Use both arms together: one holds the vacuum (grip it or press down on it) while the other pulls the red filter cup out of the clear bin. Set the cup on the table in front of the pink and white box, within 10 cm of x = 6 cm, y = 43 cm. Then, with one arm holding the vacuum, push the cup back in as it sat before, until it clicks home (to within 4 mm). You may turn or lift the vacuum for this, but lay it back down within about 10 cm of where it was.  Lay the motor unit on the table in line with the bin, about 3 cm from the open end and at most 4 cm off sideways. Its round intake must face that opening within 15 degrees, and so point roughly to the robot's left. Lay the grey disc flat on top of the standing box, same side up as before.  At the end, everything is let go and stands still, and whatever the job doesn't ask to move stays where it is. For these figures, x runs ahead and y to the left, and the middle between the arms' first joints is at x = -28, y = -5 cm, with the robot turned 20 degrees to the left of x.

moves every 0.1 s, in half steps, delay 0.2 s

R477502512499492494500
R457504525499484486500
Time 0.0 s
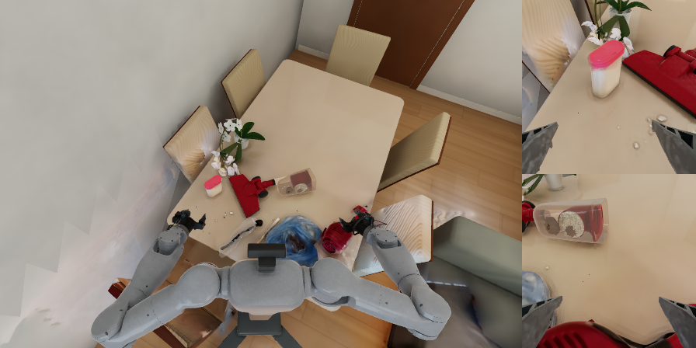C560 R610807377469560574592501538082e627724267 L433806377520559578597499477083e398742256

R423504543500470478491
R403508553499462471491
R385508562499458469488
R376506567500456467492
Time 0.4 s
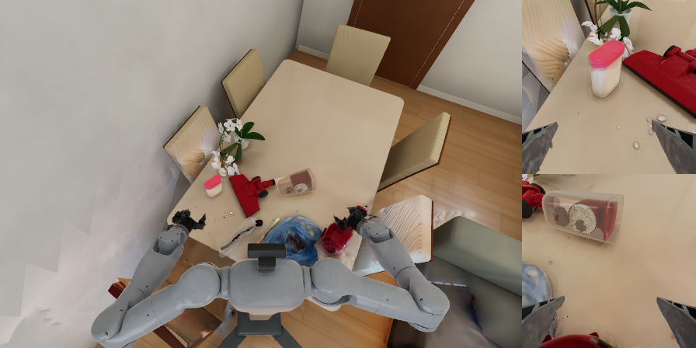C560 R598809384467567567583487554074e628726275 L433806377520559578597499477083e398742256

R374504569500454465491
R371504570500452465494
R371504570500454467494
R371504570500454467500
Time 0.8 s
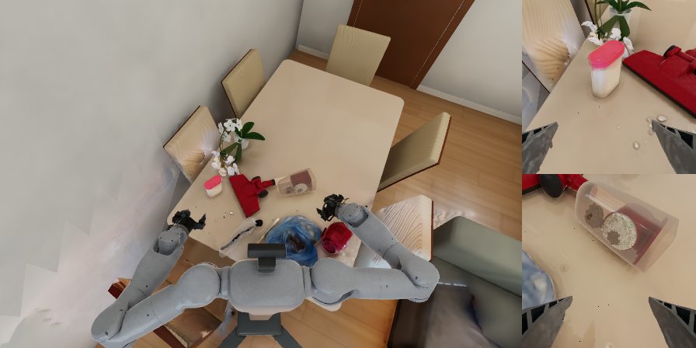C560 R576812396467577555557469576062e628731297 L433806377520559578597499477083e398742256

R372504568500452465500
R371504570500454465500
R372506568500454465500
R374506569498454465500
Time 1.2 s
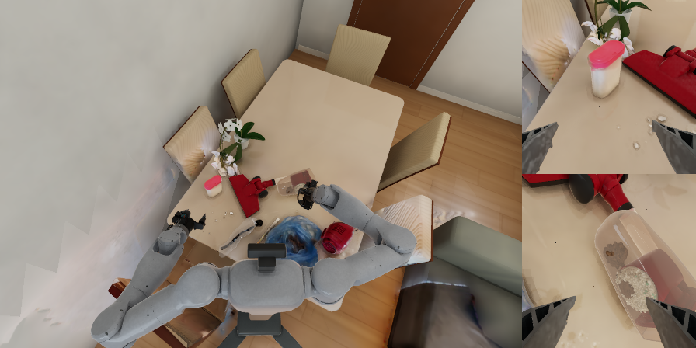C560 R556814408472584545526461588059e621734322 L433806377520559578597499477083e398742256

R378508567498456465500
R380510566500456465500
R407530554500468476500
R435546545503482486500
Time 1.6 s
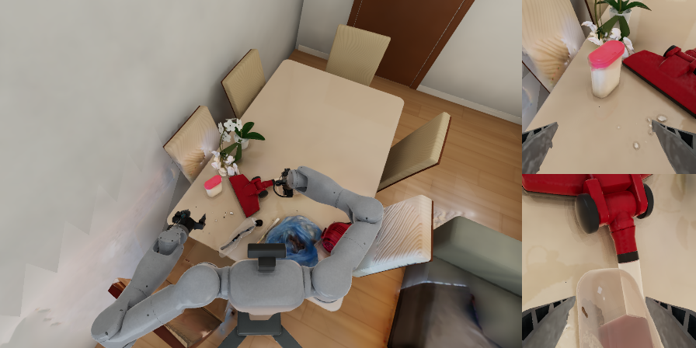C560 R531817423483592535482462591059e597733348 L433806377520559578597499477083e398742256

R469558527499492494500
R483558517
R494536509
R498516500
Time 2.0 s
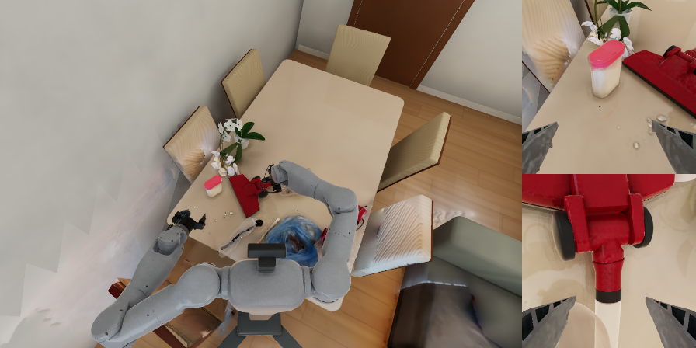C560 R522824430485593535473462589059e582735356 L433806377520559578597499477083e398742256

hold
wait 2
R495518505504502501500
R492532511506502501500
R491540506504500501495
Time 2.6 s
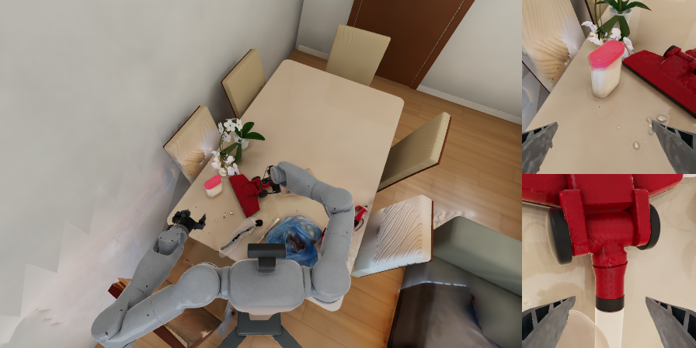C560 R522828431485592535473462588059e579737356 L433806377520559578597499477083e398742256

R490538508502500500495
R492538509
R492536511
R494534511
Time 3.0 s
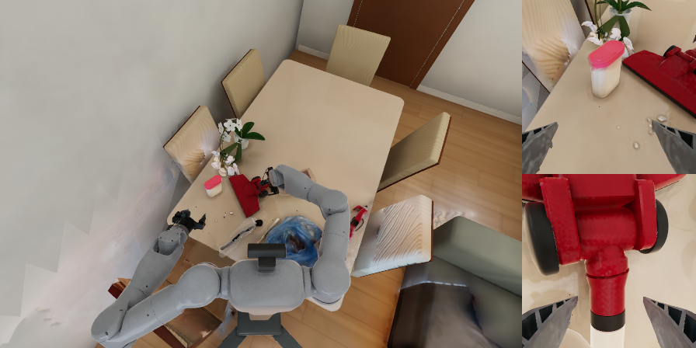C560 R520835433485591538474459588055e576742356 L433806377520559578597499477083e398742256

R494532511
R495520505
R496508499
hold
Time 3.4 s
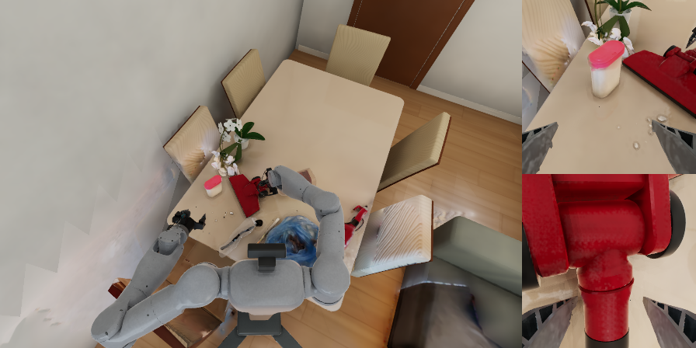C560 R519841436485591538474459588055e571746357 L433806377520559578597499477083e398742256

hold
hold
R500500500500500500460
R500500500500500500460
R500500500500500500460
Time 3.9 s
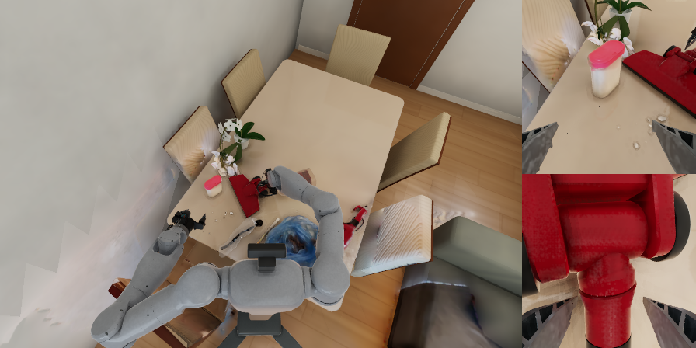C560 R519841436485591538474459588048e570746357 L433806377520559578597499477083e398742256

R500500500500500500462
R500500500500500500461
R500500500500500500461
hold
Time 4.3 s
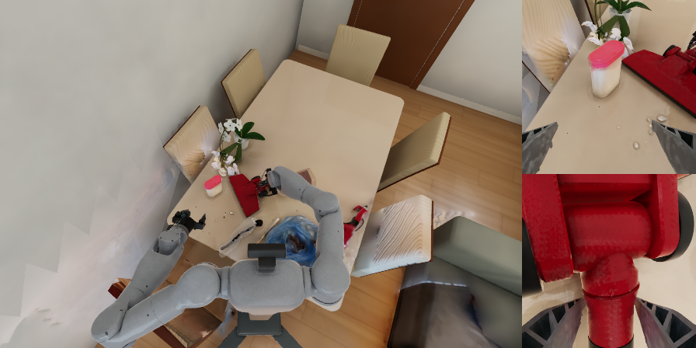C560 R519841436485591538474459588040e571746356 L433806377520559578597499477083e398742256

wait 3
R516498489500506500490
R533498477500514500490
R548498472500518500490
R552498473500520500490
R551498479500524500490
R547496486500526500490
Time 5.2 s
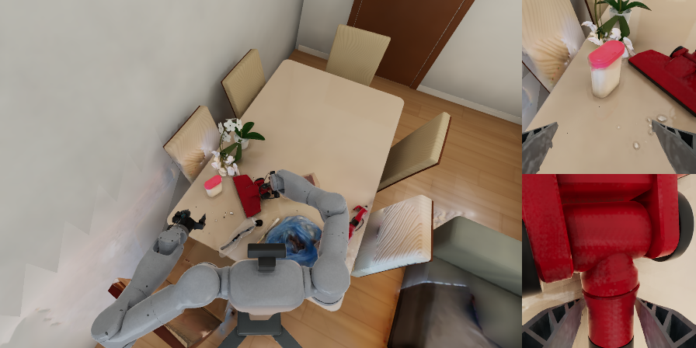C560 R525841431489591539482459589040e577746355 L433806377520559578597499477083e398742256

R534498502500528502490
R524498514500528502490
R507498528500528500490
R493498537500528500490
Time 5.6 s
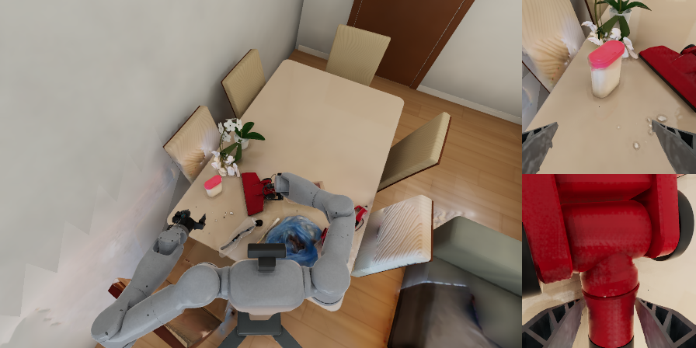C560 R533841430496591541500459591040e582746354 L433806377520559578597499477083e398742256

R478498541500528502490
R471498537500526502490
R466498528500526502490
R465498522500528502490
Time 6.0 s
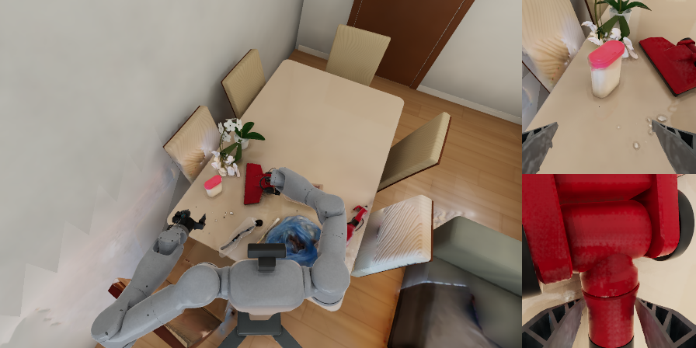C560 R533841437506591540519459589040e573749355 L433806377520559578597499477083e398742256

R475498512500516502490
R483498503
R496498499500500500515
R498498500500500500515
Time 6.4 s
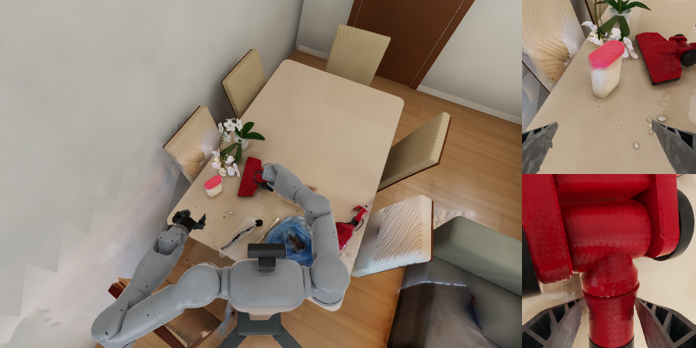C560 R529841441511591539531459586040e562752356 L433806377520559578597499477083e398742256

R498498500500500500513
hold
hold
hold
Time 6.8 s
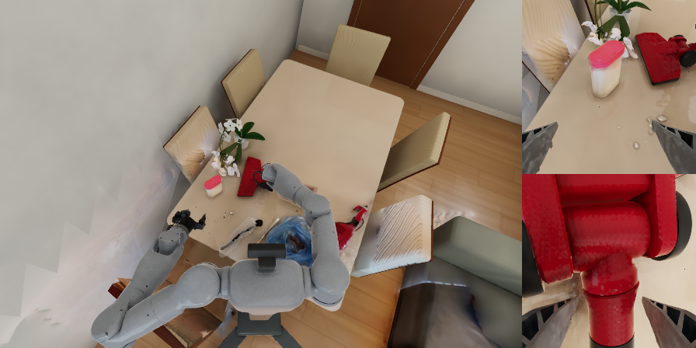C560 R529841441511591539531460586053e562751356 L433806377520559578597499477083e398742256

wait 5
R496478491
R493456481
R494436477
R498428475
R499418469
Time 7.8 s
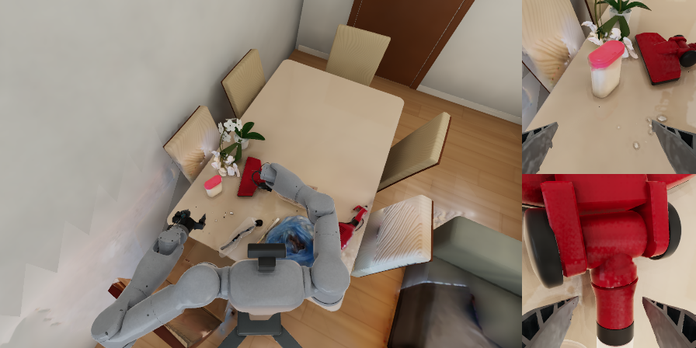C560 R527835438511592539531460586054e566748357 L433806377520559578597499477083e398742256

R501410464502498502500
R549418454499484492500e560374493
R585434444496474489500
R612462433492472490500
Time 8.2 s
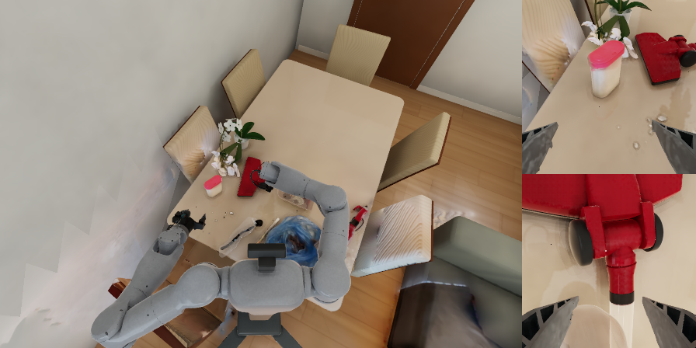C560 R527818428509592538527461588054e578730356 L433806377520559578597499477083e398742256

R616474432489468492500
R623482429487468492500e578418441
R620480430490470490500e571426434
R622480433490468490500
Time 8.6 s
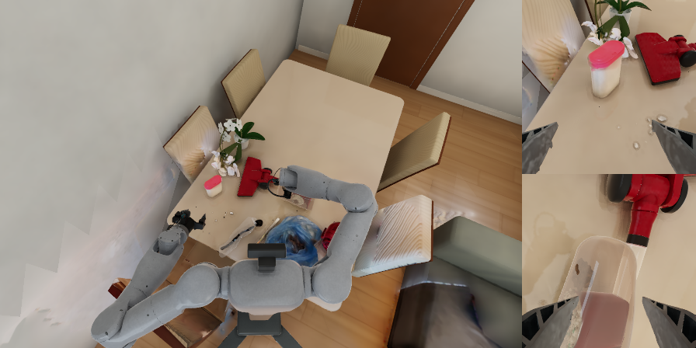C560 R545814415506594533505467594054e593715349 L433806377520559578597499477083e398742256

R620486432489468492500
R624492435489470492505
R621496437487470492505
R622502443487470492500
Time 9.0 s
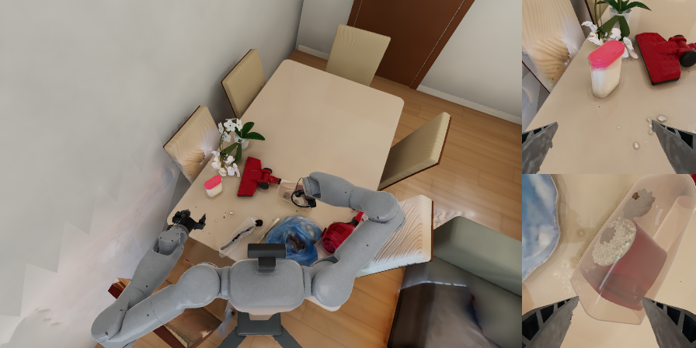C560 R572811399505596526474476594056e607704333 L433806377520559578597499477083e398742256

R624506445489470492500
R625510448489470494500
R623514451487470494500
R626516456487470492500
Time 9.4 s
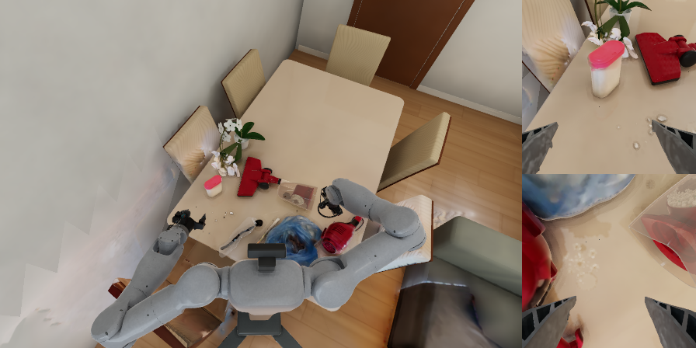C560 R594812389506598520452486586058e616702321 L433806377520559578597499477083e398742256

R626516454487468492500
R611526461491474494500e525528464
R595536469491480496500e518532479
R552550481492490501500
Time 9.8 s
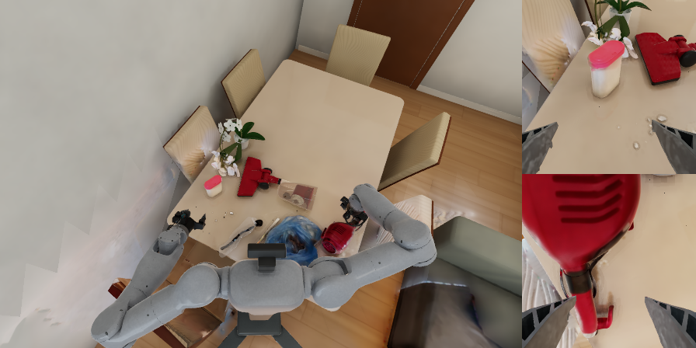C560 R619816380509599512431497572058e622705312 L433806377520559578597499477083e398742256

R522560492493500503500
R503540492
R504518491
R501504496
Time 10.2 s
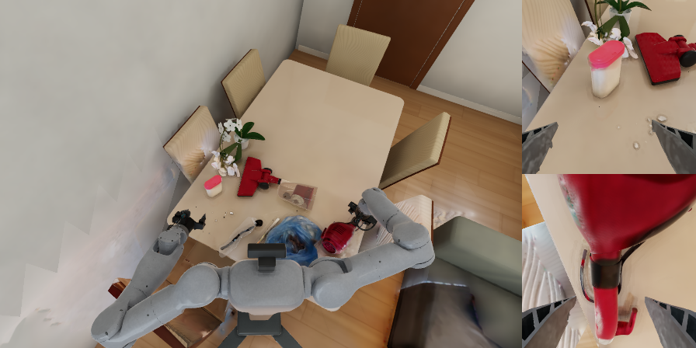C560 R628824377507599509426499567058e623710312 L433806377520559578597499477083e398742256

hold
hold
R500522498500498500500
R500544498500496502500
R503550494496496501493
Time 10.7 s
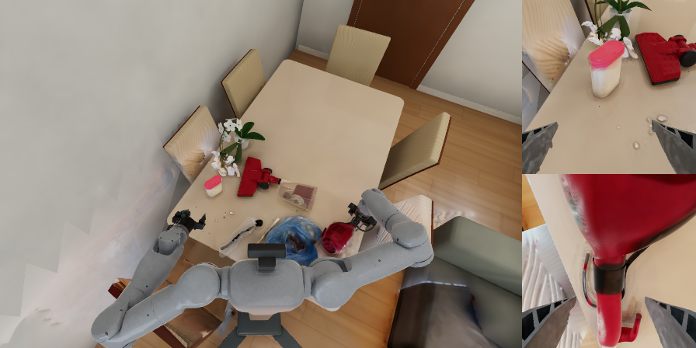C560 R628826377507599509426500567058e623711314 L433806377520559578597499477083e398742256

R505548495494498501493
R505546497496498501493
R505546495
R505528495496500499460
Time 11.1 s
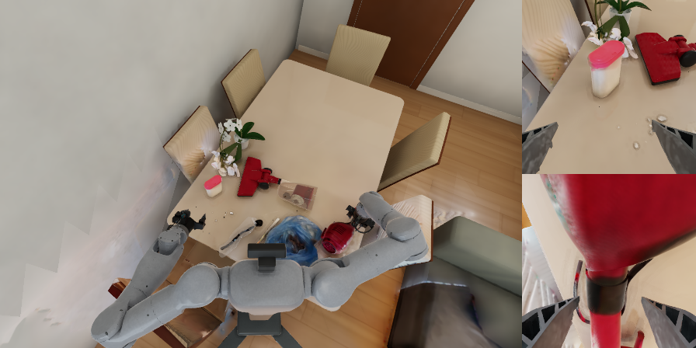C560 R628835378505600508424499565051e622714319 L433806377520559578597499477083e398742256

R503510496496500499460
R500500500500500500466
R500500500500500500468
R500500500500500500468
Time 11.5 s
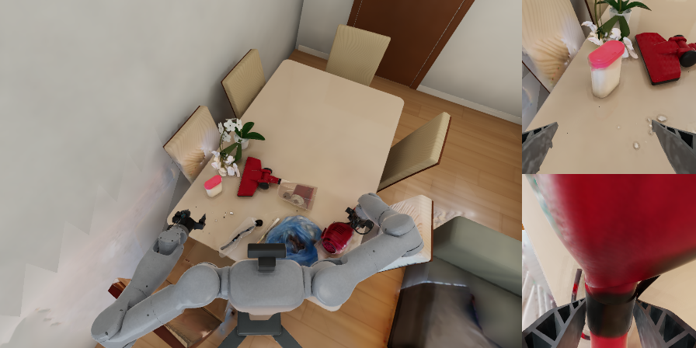C560 R629839377505600506424500565033e620717322 L433806377520559578597499477083e398742256

R500500500500500500468
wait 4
R506488499502492498490
R510478500503486496490
R522484490507478497490
R529492485509472496490
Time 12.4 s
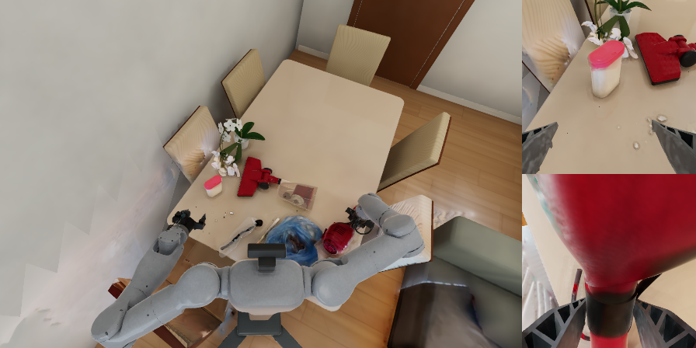C560 R630837377506600507421501561033e621716320 L433806377520559578597499477083e398742256

R528500469507478497490
R515500462504480499490
R504500476502490500490
R499500494
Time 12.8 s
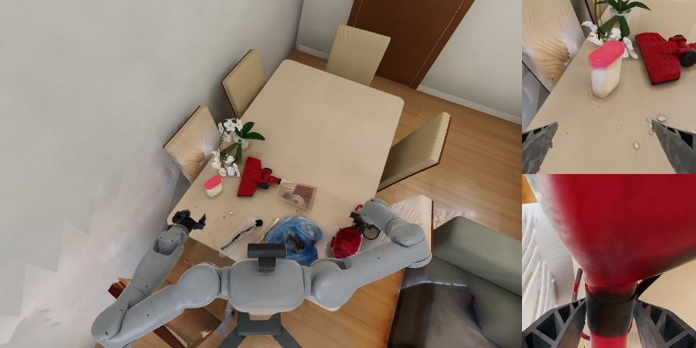C560 R634836373507599513411501546033e624715313 L433806377520559578597499477083e398742256

R498498502
hold
hold
hold
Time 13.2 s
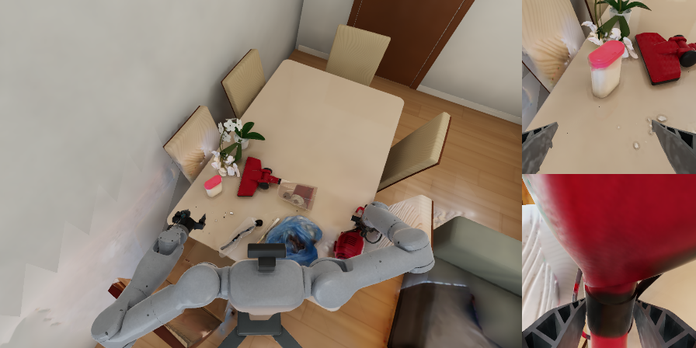C560 R635837371507599513410501544033e625716310 L433806377520559578597499477083e398742256

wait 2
R498504502
R500508502
R500510500
R502512498
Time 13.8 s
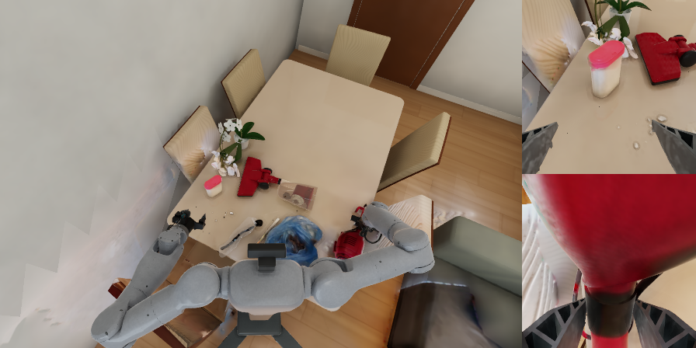C560 R634837371507599514410500544033e625716310 L433806377520559578597499477083e398742256

R503512496
R503512494
R503512494
R500500500500500500490
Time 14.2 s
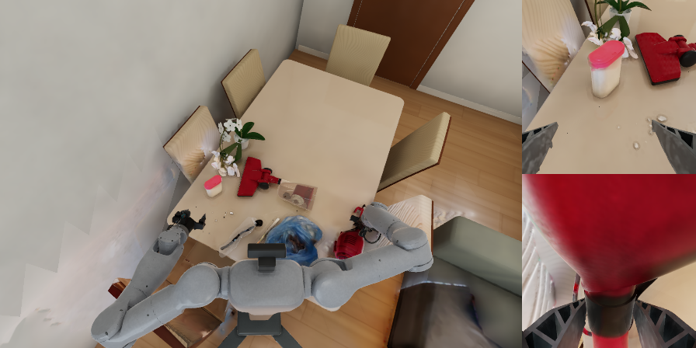C560 R634838372506599515410499544033e625717311 L433806377520559578597499477083e398742256

R500500500
hold
hold
R500500500500500500524
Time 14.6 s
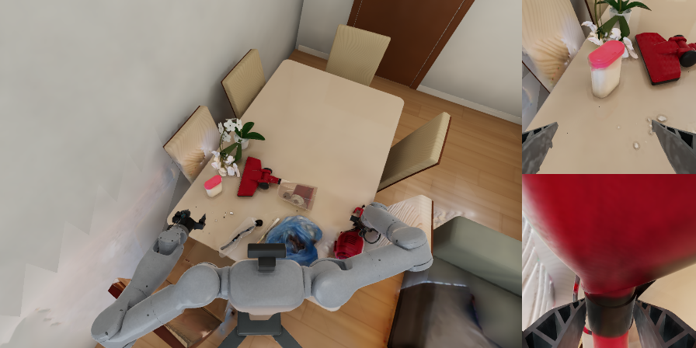C560 R634839372506599515410499544033e625717311 L433806377520559578597499477083e398742256

R500500500500500500524
R502500498500500500520
hold
hold
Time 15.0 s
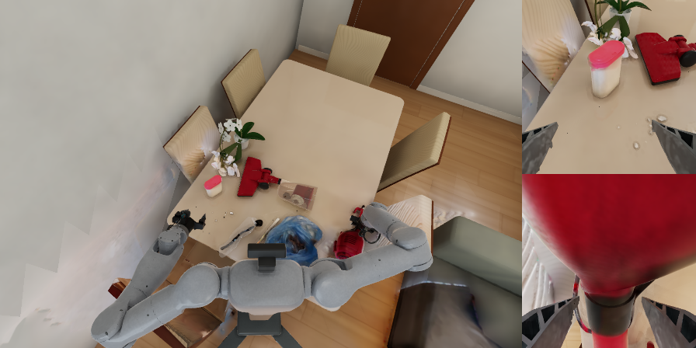C560 R634839372506599515410499544054e625717311 L433806377520559578597499477083e398742256

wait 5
R498476498 L523500508498502502500
R497452493 L546500516493504503500
R488428500504496499500 L584496530489508504488
R485416505509492497500 L603496539489510506488e459474635
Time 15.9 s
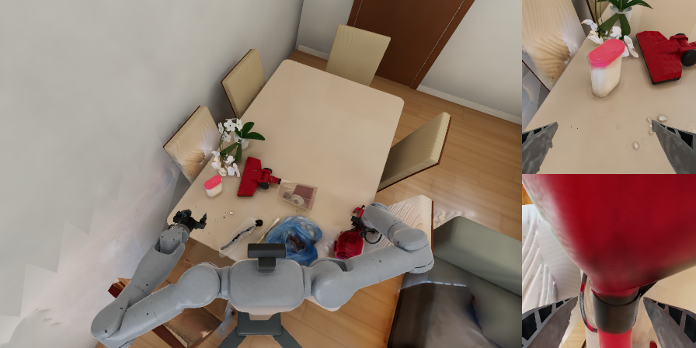C560 R635836370506599513410500544056e625715309 L435807378519561577597499477083e396741260

R476430522522472490496 L622492543488516508485e466418697
R470448533532456481500 L626492547486516508491
R457470525530450481493 L635500543484520511487
R459478527530450479495 L626500543486518512491e588390711
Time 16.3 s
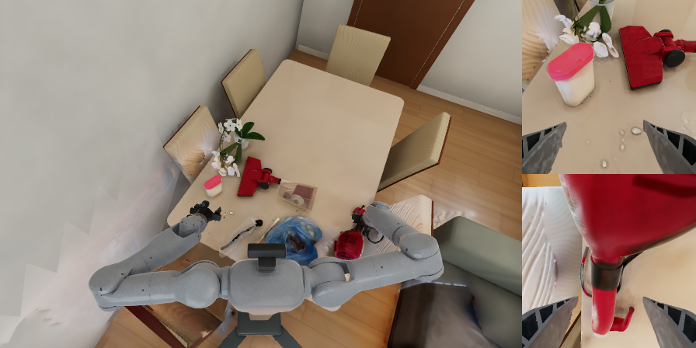C560 R631824372509596525405501531054e625706303 L455806386520568570596498474065e391731289

R459486523530452481493 L628498546486516510487e605420674
R460488521530450481495 L621496550488514512491
R462492520530450481493 L628496548486514510486
R460494519530452481495 L628498546486514510490
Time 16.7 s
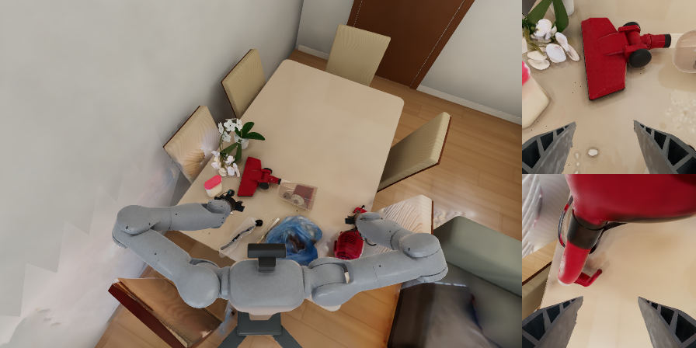C560 R623819379510585551401514495045e623701301 L480806395522578559594500465049e406712329

R462498518528454481495e500510524 L627496550486512508486
R460502517528452483500e502518525 L626498547486512508491
R464506518528452481495 L627496550487512506487
R468506521530454481500 L628498548485510505491e637496541
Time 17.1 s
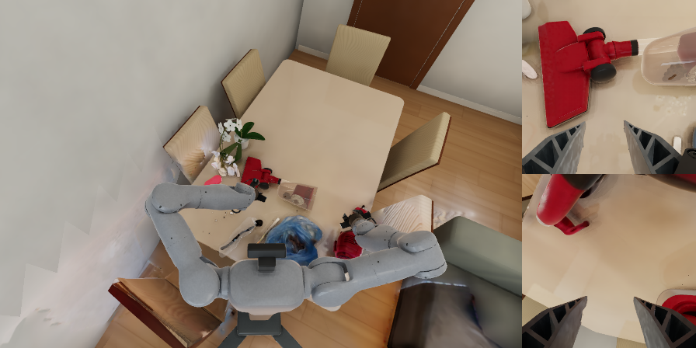C560 R615816385498570572412533465038e623702304 L505806404521585548590502457031e429710347

R466508520530452481500 L618502544487508506489e637500529
R466508520530454481500 L608502544491510506493
R467510523530456483500 L593512535493508505493
R467512525531454483500 L584518530493504503495
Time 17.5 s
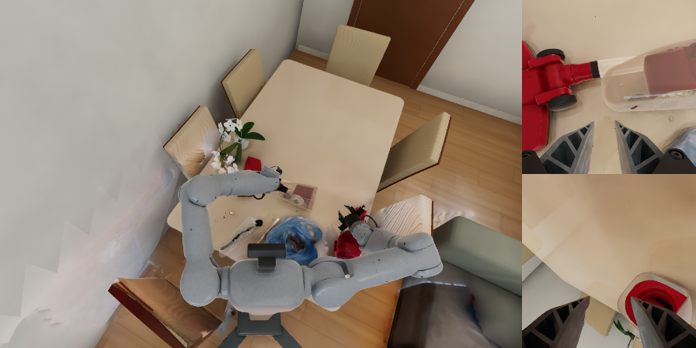C560 R607816389478554581437556446035e626711304 L529806413520591536587500451016e455711355

R469514523531454483500e521628420 L570528519e592528496
R473516524531458483500e502664397 L558532517e581526490
R467500535523474496500 L544534516
R488490530510486502500 L523520506
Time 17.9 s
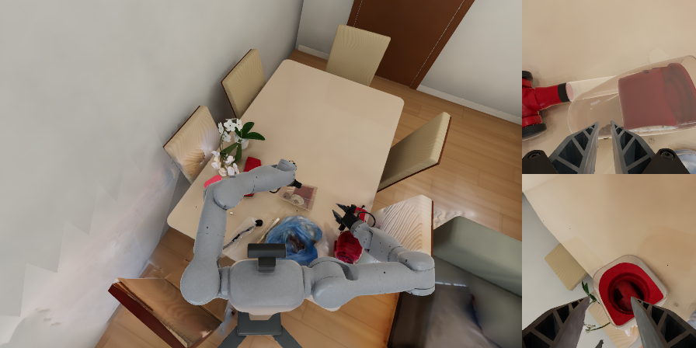C560 R599820393454543578471575441035e630729295 L545810418520593532586499449010e473717356

R494486521507488497500 L508508499
R508478524511496496500e500470545
R503484515508498499500e501476531 Le513488494
R504482513506498499500e500482520 Le513488494
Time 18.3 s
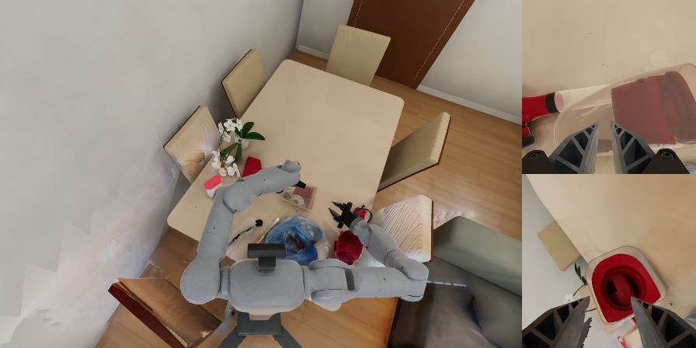C560 R595821396446539575478579443035e629740294 L549813420519593532586500449010e480720355

R505478515506500499500 L499498506
R503480515
R503492505
hold
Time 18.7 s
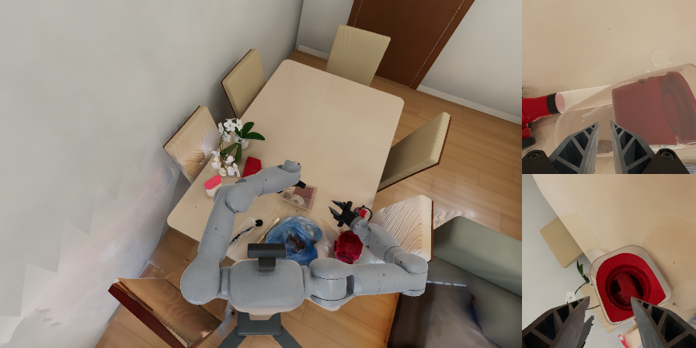C560 R596819397445537575478581445035e629738296 L549813420519593532586500448010e481720355

hold
hold
hold
hold
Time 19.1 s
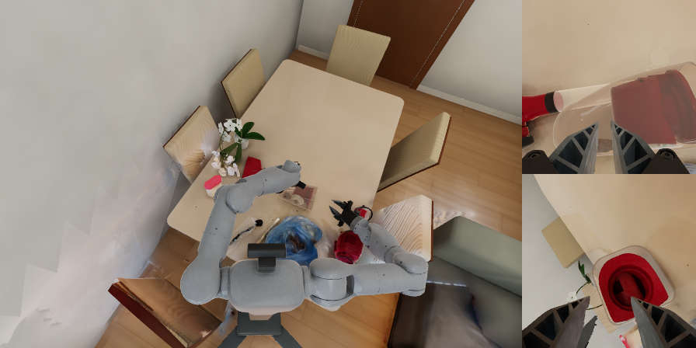C560 R596819397446537575478581445035e629738296 L549814419519593532586500448010e481720355

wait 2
R503494505488516520500
R509486508476530542500
R507482505467542561500
R513478506460552572500
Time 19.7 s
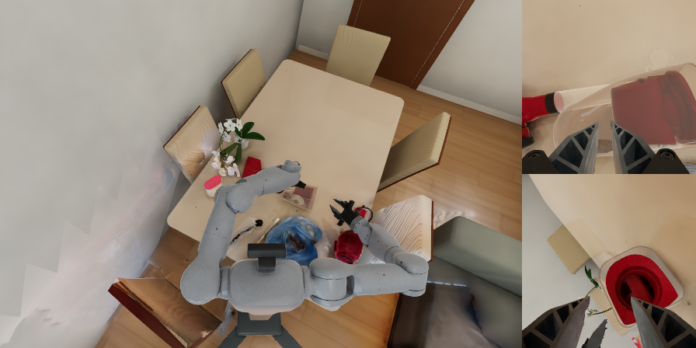C560 R597818398448535578464574443035e629737296 L549813420519593532586500448010e482719355

R509478506458554576500
R511478506458554576500
R508472510458552576500
R510470512460552576500
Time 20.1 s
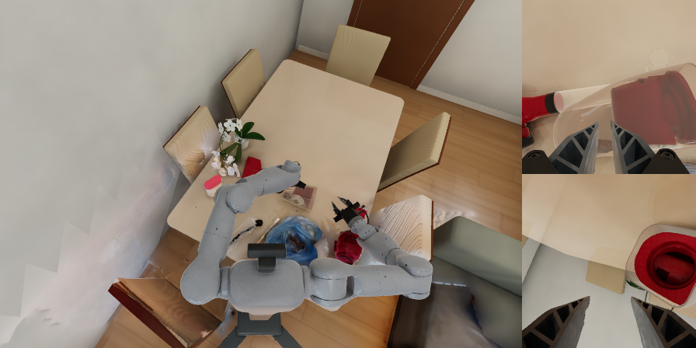C560 R601814400463535586414523454035e630733293 L549813420519593532586500448010e482719355

R510464514462554574500
R508466514460554574500e499466496
R506468513468544563500e498470500
R504488501468536553500
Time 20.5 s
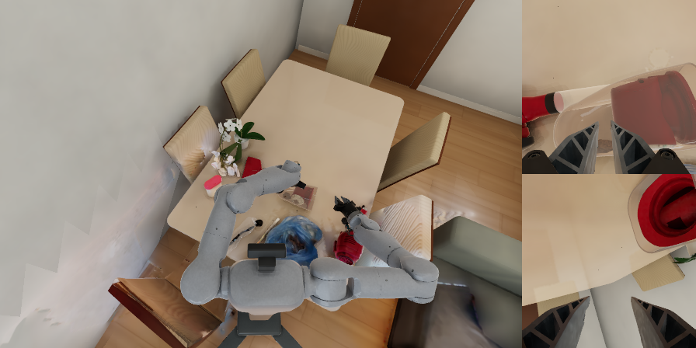C560 R604807404478546586411454502035e630727290 L549813420519593532586500448010e482719355

R503500496481518527500
R498494502
hold
hold
